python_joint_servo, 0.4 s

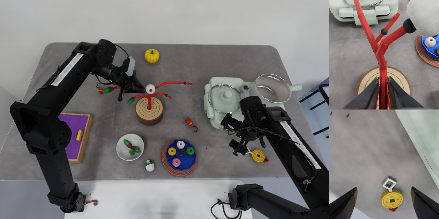R joints 2 71 55 -68 7 -49, 213 -324 114, 6 -16 -99, 78 -61 14, 64. L joints -15 118 110 -71 50 76, 386 66 197, -8 -77 -64, -99 11 0, 8. Camera 0 6 770, 46 -4 -89, -1 -100 4
right.servo_j([0.031, 1.241, 0.962, -1.185, 0.122, -0.852])
right.gripper.move(0.064)
left.servo_j([-0.268, 2.054, 1.925, -1.238, 0.879, 1.330])
left.gripper.move(0.008)

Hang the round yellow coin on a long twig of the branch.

right.servo_j([-0.267, 1.242, 0.889, -1.129, 0.022, -1.245])
left.servo_j([-0.274, 2.063, 1.925, -1.247, 0.844, 1.328])
left.gripper.move(0.000)
